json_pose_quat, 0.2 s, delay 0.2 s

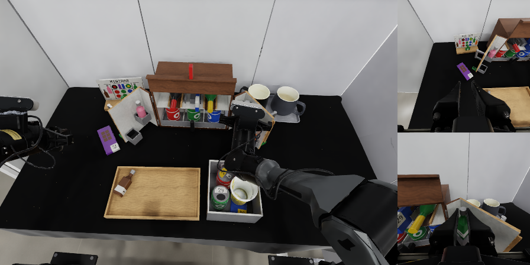R 442 -186 179, 98 -18 -12, -18 -98 1, 15. L 298 298 226, 68 -2 -73, -3 -100 0, 22. Camera 21 -49 638, 57 1 -82, 2 -100 0
{"right": {"position": [0.442, -0.186, 0.179], "rotation": [0.064, 0.746, -0.067, 0.660], "gripper": 0.015}, "left": {"position": [0.298, 0.298, 0.226], "rotation": [0.005, 0.930, -0.012, 0.368], "gripper": 0.022}}

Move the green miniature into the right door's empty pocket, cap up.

{"right": {"position": [0.442, -0.186, 0.164], "rotation": [0.063, 0.745, -0.068, 0.661], "gripper": 0.010}, "left": {"rotation": [0.006, 0.930, -0.012, 0.368], "gripper": 0.023}}
